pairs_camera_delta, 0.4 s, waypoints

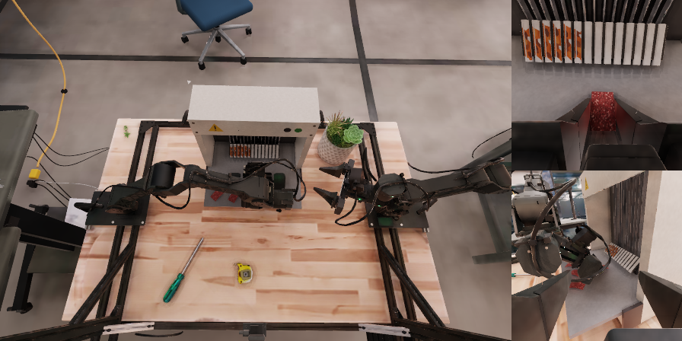R 201 27 800, -93 -29 25, 37 -79 48, 72. L 6 10 928, 1 -43 90, 100 1 -1, 25. Camera 932, 1 -41 -91

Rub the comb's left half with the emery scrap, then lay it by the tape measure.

R: position x=-26 y=-4 z=+21 rotation rx=-6.7 ry=+12.4 rz=+12.2 grip=-10 | L: position x=-1 y=-3 z=-18 rotation rx=+0.0 ry=+0.2 rz=+0.3 grip=+17
